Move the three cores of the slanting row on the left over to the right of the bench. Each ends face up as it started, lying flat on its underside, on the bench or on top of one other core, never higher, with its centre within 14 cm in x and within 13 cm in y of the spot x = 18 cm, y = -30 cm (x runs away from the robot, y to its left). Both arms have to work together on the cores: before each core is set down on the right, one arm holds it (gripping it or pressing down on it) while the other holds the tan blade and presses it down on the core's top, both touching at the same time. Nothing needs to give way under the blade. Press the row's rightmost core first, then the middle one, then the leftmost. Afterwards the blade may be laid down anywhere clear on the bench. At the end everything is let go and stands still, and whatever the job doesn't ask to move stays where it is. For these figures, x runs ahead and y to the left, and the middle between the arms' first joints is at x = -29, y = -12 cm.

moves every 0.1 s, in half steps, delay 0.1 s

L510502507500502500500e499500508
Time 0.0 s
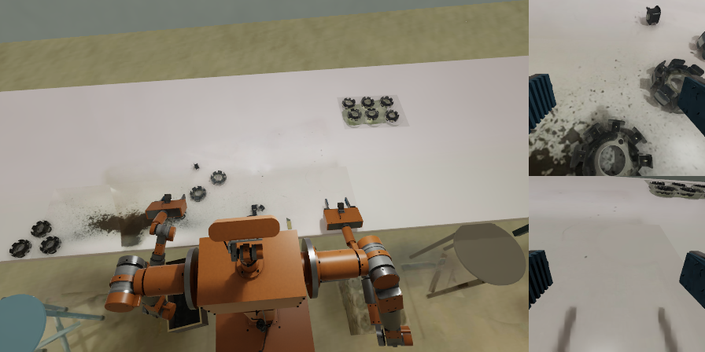C559 R582809400495537593600496507088e602787254 L384806405497562578600497507088e382802283

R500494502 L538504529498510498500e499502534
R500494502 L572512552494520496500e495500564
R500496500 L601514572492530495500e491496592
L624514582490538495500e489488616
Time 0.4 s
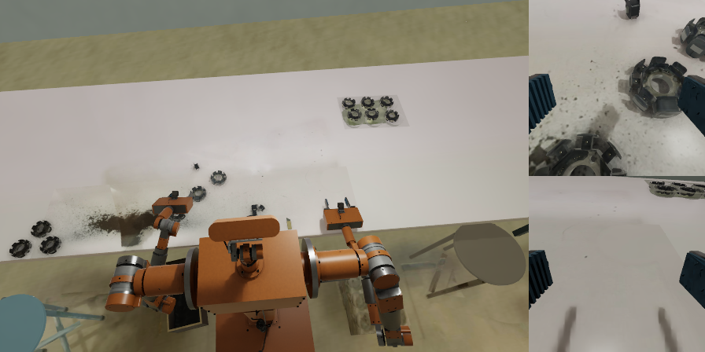C559 R582809400495537593600496507088e602787254 L394810412507566575600495496088e381801291

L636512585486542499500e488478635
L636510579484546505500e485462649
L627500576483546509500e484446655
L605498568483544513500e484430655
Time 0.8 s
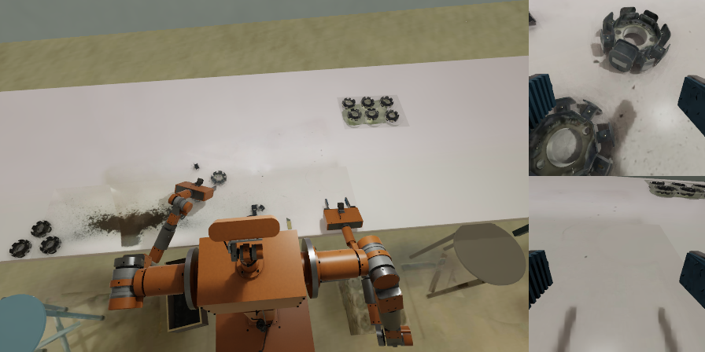C559 R582809400495537593600496507088e602787254 L423815427529575559593493464088e377795319

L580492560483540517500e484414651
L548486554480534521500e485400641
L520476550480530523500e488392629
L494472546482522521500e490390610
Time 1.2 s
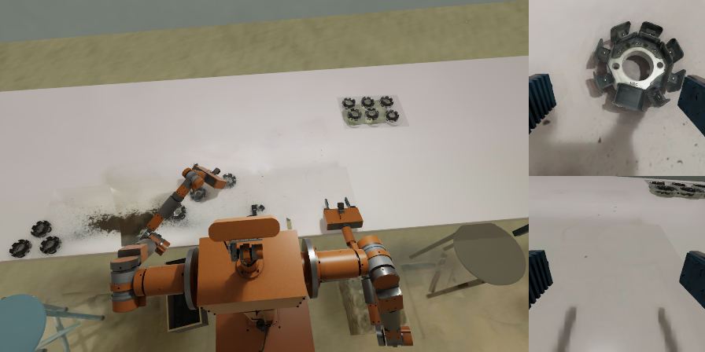C559 R582809400495537593600496507088e602787254 L438817437532588536580495440088e374778348

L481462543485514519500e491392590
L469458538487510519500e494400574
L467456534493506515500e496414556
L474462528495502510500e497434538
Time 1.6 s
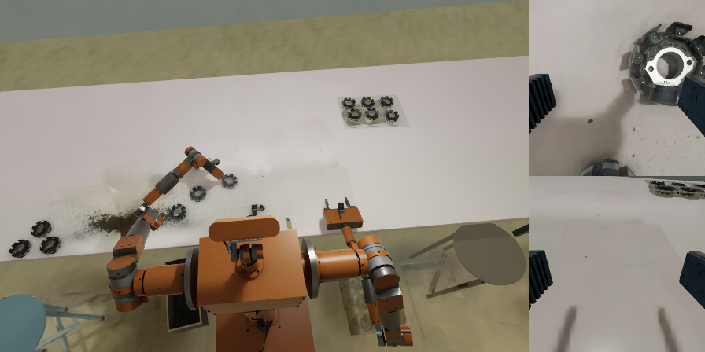C559 R582809400495537593600496507088e602787254 L432812444522595521573498432088e372757366

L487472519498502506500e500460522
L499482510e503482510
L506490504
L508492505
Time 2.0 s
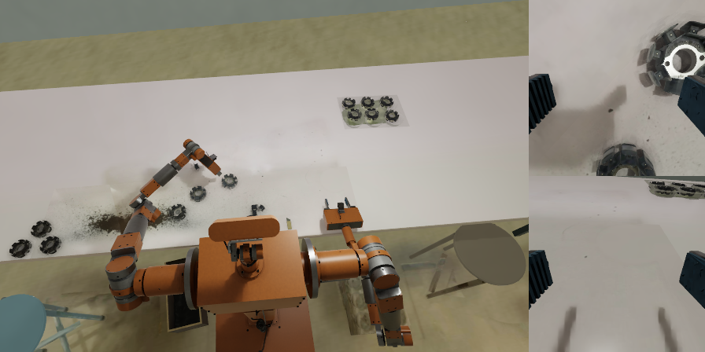C559 R582809400495537593600496507088e601787254 L428808447518597518573499431088e371750371

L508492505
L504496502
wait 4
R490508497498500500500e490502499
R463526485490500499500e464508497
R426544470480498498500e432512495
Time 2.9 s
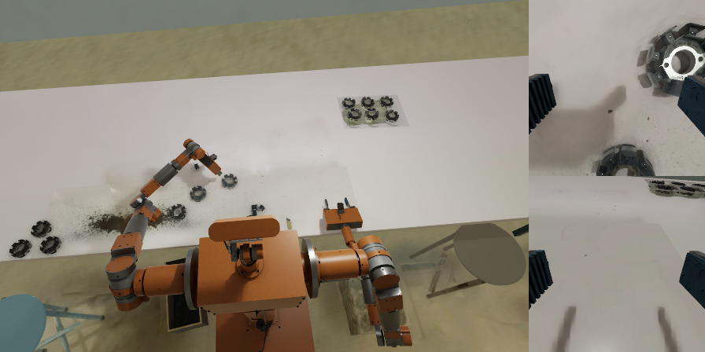C559 R580810399496539592600495506088e598788254 L429808447518597518573499431088e371749371

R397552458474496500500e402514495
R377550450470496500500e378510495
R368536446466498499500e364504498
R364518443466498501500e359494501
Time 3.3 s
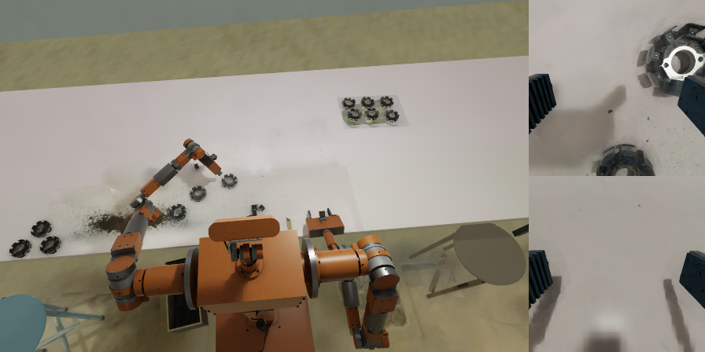C559 R558822389495559581599495510088e578789252 L429808447518597518573499431088e371749371

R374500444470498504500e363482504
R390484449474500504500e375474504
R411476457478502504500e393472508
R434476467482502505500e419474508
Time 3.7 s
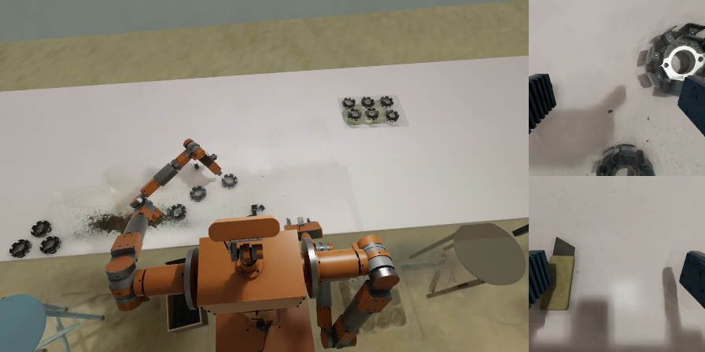C559 R531821376494577564599499512088e550786253 L429808447518597518573499431088e371749371

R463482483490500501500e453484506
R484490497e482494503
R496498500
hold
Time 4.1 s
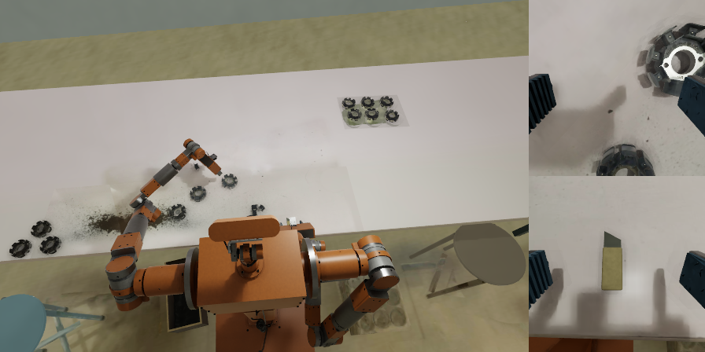C559 R526819374493580560599500511088e541783254 L429808447518597518573499431088e371750371

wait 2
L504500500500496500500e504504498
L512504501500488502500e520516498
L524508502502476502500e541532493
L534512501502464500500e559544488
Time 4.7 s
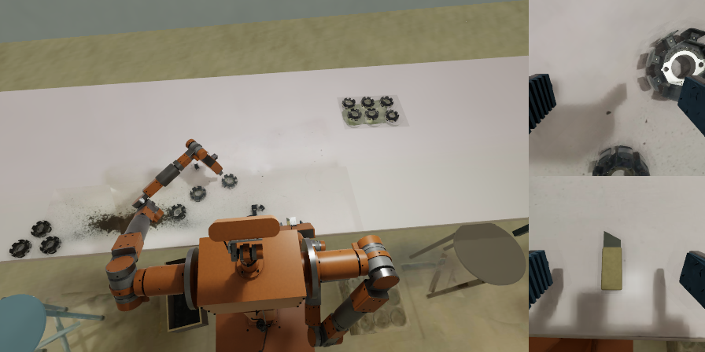C559 R526819374493580560599500511088e541783254 L430808448515597520577501437088e375752371

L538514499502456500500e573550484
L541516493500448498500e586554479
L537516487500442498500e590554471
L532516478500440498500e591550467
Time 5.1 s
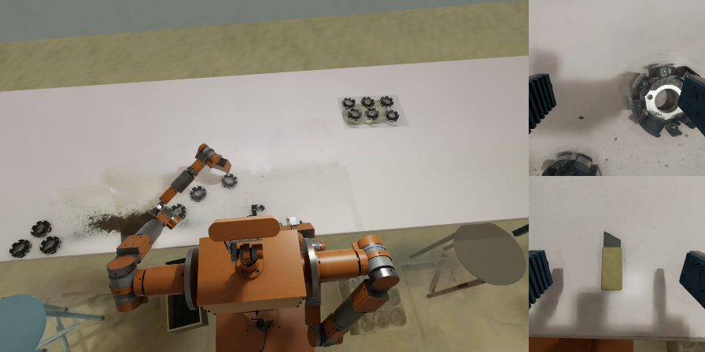C559 R526819374493580560599500511088e541783254 L437811448506596526595503469088e390762367

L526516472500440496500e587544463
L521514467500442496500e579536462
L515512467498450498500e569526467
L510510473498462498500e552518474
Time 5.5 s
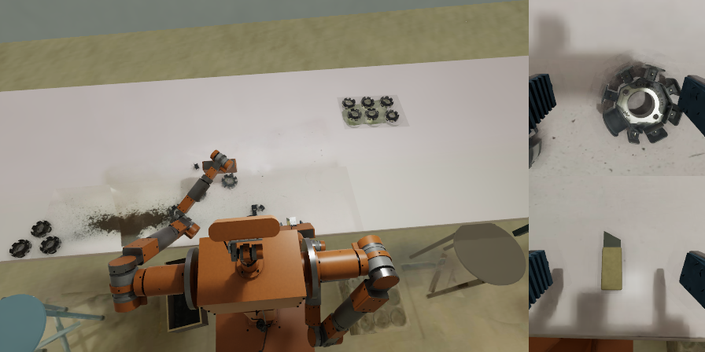C559 R526819374493580560599500511088e541783254 L441814442495596526599501514088e408771360

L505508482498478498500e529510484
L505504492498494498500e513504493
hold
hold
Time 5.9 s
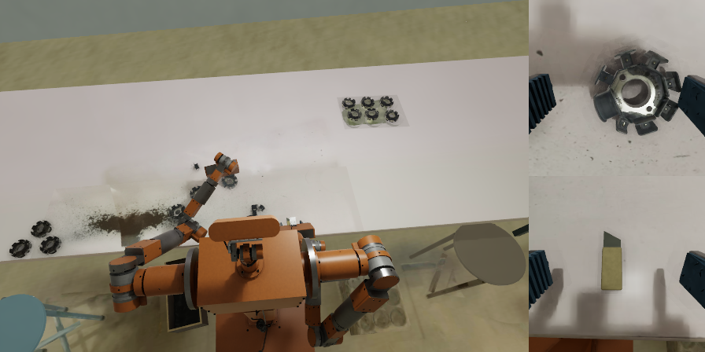C559 R526819374493580560599500511088e541783254 L442815439493597524596500528088e414773357

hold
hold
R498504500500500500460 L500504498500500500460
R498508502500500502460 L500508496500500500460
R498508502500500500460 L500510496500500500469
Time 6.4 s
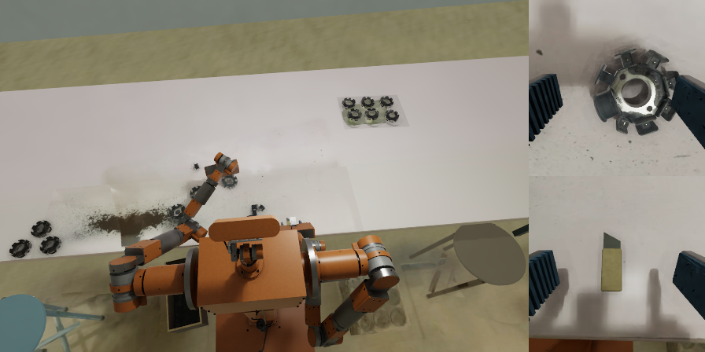C559 R526819374493579560599500512072e542783254 L442816438493597524596500528072e414773356

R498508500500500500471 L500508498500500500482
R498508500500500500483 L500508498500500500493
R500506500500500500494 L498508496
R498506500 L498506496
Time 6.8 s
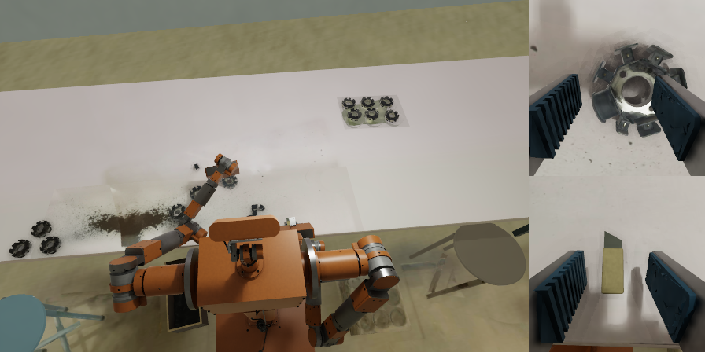C559 R526820374493579561599500512040e542784254 L442817438493597524596500528049e414774355

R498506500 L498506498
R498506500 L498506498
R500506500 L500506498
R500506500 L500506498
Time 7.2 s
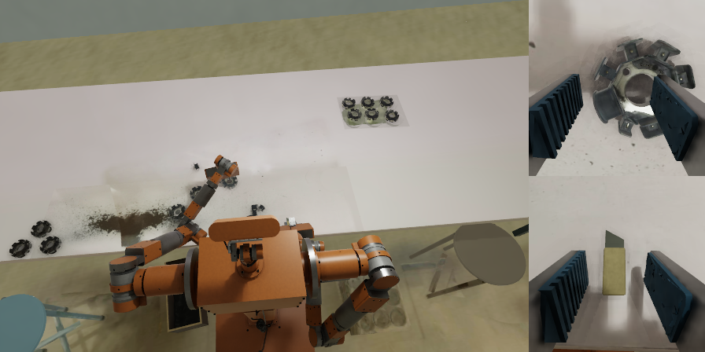C559 R525821375492579561599500512038e543784254 L442819437493597524596500528048e414775355

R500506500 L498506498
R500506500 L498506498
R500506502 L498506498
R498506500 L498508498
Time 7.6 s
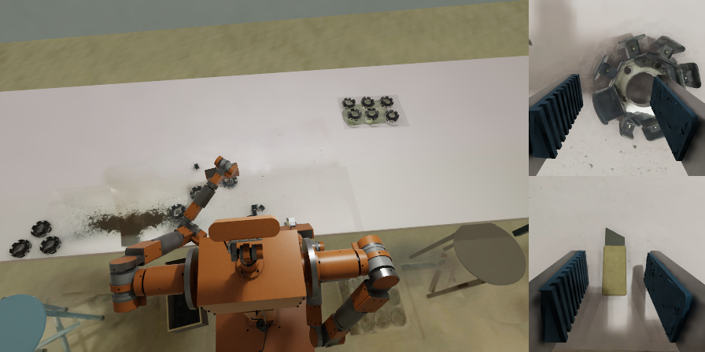C559 R525823375492579561599500512038e543784254 L441820437493597524596500528048e414776354

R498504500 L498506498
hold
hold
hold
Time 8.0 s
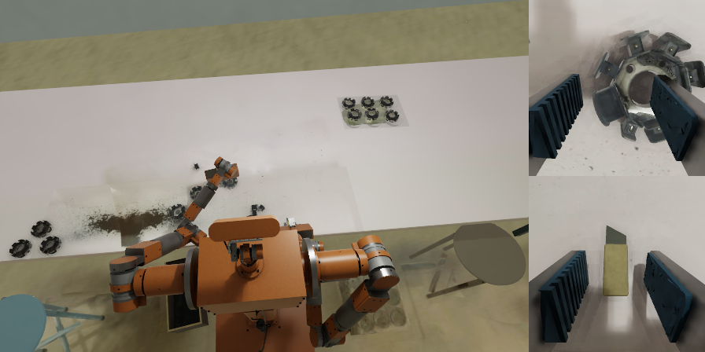C559 R525823375492579561599500512038e544784254 L441821436493597524596500528048e413776353

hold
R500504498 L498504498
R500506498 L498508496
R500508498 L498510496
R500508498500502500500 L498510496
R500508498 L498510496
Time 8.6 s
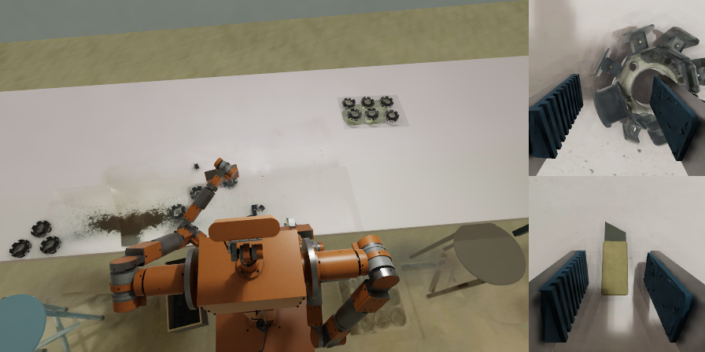C559 R525825374493579561599500511038e544784254 L441822436493597524596500528048e413777353

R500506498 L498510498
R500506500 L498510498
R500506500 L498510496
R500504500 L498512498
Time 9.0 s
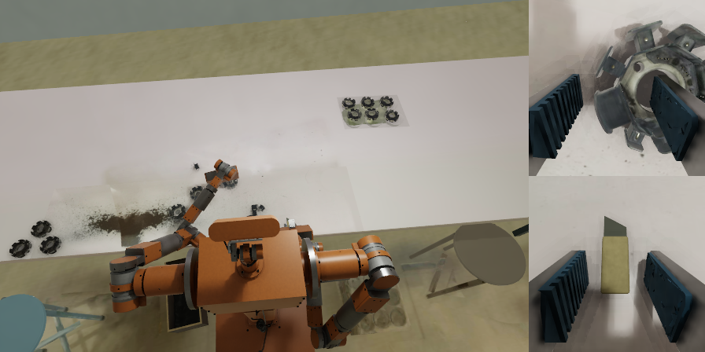C559 R525826374493579561599500511038e544784253 L441824435493597524596500528048e412778352

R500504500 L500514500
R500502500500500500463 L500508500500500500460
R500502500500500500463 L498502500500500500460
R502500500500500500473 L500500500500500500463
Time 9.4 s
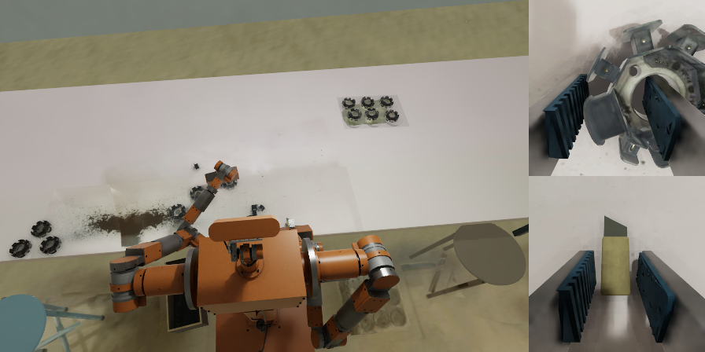C559 R525826374493579561599500511023e544784253 L441826435493597525596499528037e412779351

R500500498500500500483 L500500500500500500465
R500500500500500500483 L500500500500500500465
R500500500500500500483 L500500498500500500465
R500490500 L500488500
R500478500 L500478500
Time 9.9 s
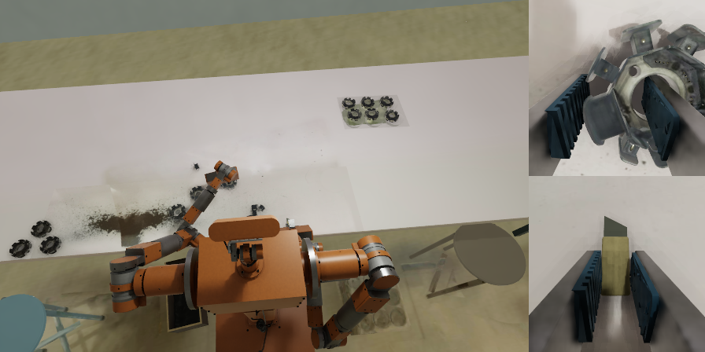C559 R525826374493579561599500511019e544784253 L441826435493597524596500528037e412778351

R500472500 L500474500
R500472500 L500472500
R500472502 L502472500
R500474502 L502474502
